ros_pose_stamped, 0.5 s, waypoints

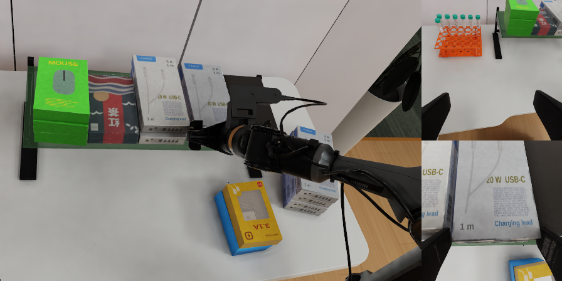R 368 -155 190, 67 -6 -74, -8 -100 1, 99. L 101 293 267, 84 -13 -53, -12 -99 6, 100. Camera -110 200 859, 52 -38 -76, -25 -92 29
right_pose: {position: {x: 0.3681, y: -0.1549, z: 0.1901}, orientation: {x: 0.932, y: -0.036, z: 0.360, w: 0.018}}
right_gripper: {position: 0.0990}
left_pose: {position: {x: 0.1014, y: 0.2934, z: 0.2669}, orientation: {x: 0.874, y: -0.036, z: 0.481, w: 0.055}}
left_gripper: {position: 0.0998}

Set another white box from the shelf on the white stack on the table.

right_pose: {position: {x: 0.3681, y: -0.1539, z: 0.1897}, orientation: {x: 0.933, y: -0.035, z: 0.359, w: 0.016}}
right_gripper: {position: 0.0703}
left_pose: {position: {x: 0.1015, y: 0.2933, z: 0.2670}, orientation: {x: 0.874, y: -0.036, z: 0.481, w: 0.055}}
